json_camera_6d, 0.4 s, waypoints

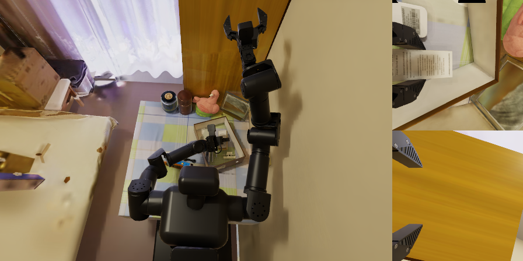R 189 -484 853, -5 -94 34, 97 -13 -22, 108. L 191 68 1513, 38 1 92, 92 -12 -38, 59. Camera 1429, 2 -45 -89
{"right": {"position": [0.189, -0.484, 0.853], "rotation": [-0.248, -0.315, -0.916, 0.967, -0.130, -0.217], "gripper": 0.108}, "left": {"position": [0.191, 0.068, 1.513], "rotation": [-0.107, -0.993, 0.051, 0.917, -0.119, -0.381], "gripper": 0.059}}

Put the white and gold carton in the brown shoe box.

{"right": {"position": [0.189, -0.484, 0.853], "rotation": [-0.248, -0.316, -0.916, 0.967, -0.131, -0.217], "gripper": 0.108}, "left": {"position": [0.191, 0.072, 1.517], "rotation": [-0.103, -0.994, 0.043, 0.917, -0.111, -0.382], "gripper": 0.071}}
